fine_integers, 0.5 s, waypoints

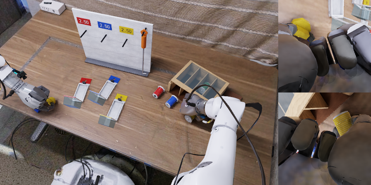R 593 -406 18, 24 -28 -93, -48 -87 14, 29, tips -14 -148 235, -11 -183 235, 4 -138 136, 28 -137 128, 37 -151 114. L 437 239 28, 64 -12 -76, -35 -93 -14, 24, tips -53 151 220, -52 183 221, -24 140 125, -1 144 121, 16 150 113. Camera 84 -330 901, 52 18 -84, 33 -94 0
59338,-40592,1794,28072,-6861,4463,2916,-1364,-14798,23466,-1147,-18297,23516,357,-13841,13587,2832,-13674,12768,3650,-15086,11392,43747,23882,2821,-28717,5977,-10935,2404,-5321,15127,21997,-5156,18319,22118,-2426,14047,12465,-71,14415,12123,1613,15034,11327

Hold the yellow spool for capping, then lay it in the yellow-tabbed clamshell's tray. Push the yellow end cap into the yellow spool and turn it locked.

58733,-37817,5738,28408,-6197,5625,0,-1365,-14793,23468,-1145,-18293,23515,360,-13838,13591,2832,-13675,12768,3650,-15086,11392,44119,22787,8250,-29133,4985,-10149,0,-5321,15127,21997,-5156,18319,22118,-2426,14047,12465,-70,14414,12124,1611,15039,11322
